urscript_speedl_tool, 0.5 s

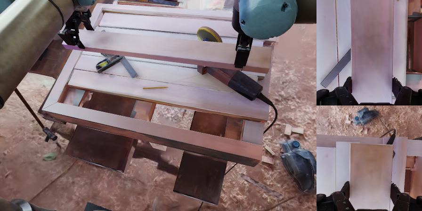R 148 521 394, 2 100 -1, -28 0 -96, 69. L -330 531 532, 2 100 -1, -29 0 -96, 70. Camera 768, -14 89 44, 99 16 0

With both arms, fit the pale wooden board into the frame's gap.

speedl(in_tool([0.002, 0.055, 0.015, 0.00, 0.00, 0.00]), a=5) # right
rq_move(167) # right
speedl(in_tool([0.002, 0.055, 0.015, 0.00, 0.00, 0.00]), a=5) # left
rq_move(169) # left
